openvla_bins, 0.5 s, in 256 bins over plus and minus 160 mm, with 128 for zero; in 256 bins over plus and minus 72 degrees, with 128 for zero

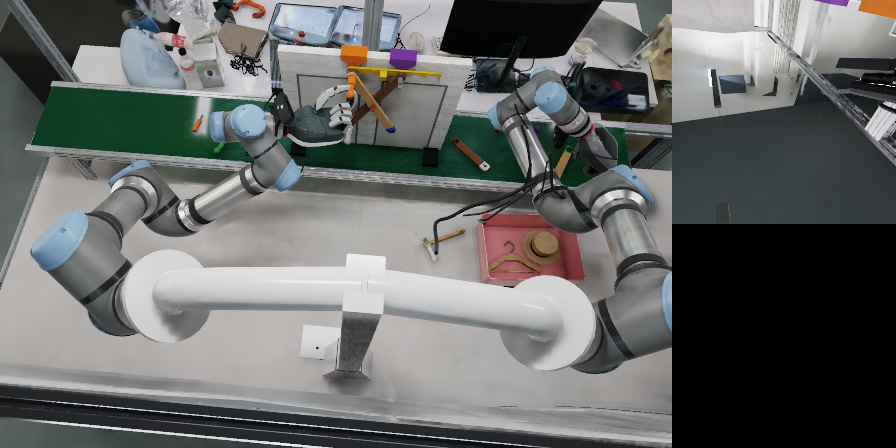R 807 -207 1561, 15 -7 99, 85 51 -9, 40, tips -35 102 203, -33 157 204, -24 122 123, -46 121 109, -64 115 91. L 41 -362 1293, 51 -85 -7, 69 36 62, 13, tips 40 114 192, 37 143 193, 26 121 119, 47 120 105, 66 113 87. Camera 1623, 0 -40 -92

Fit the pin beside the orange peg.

128 128 128 128 128 128 122 128 128 128 128 129 128 128 128 128 128 128 128 128 128 128 128 128 127 128 128 128 150 127 116 134 127 142 134 128 128 128 128 128 128 128 128 128
